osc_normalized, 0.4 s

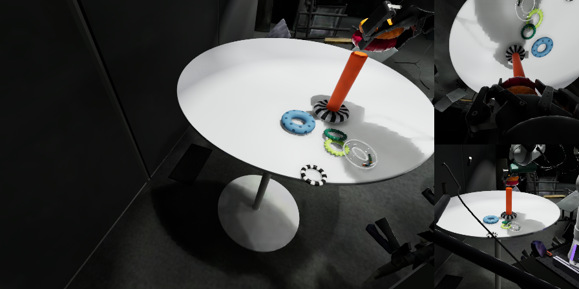R 568 -26 223, 39 -13 -91, 31 95 -1, 87. Camera 265 536 423, 62 -29 -73, -42 -91 1

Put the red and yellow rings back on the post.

[0.010, 0.027, -0.020, 0.000, 0.000, 0.000, -0.64]
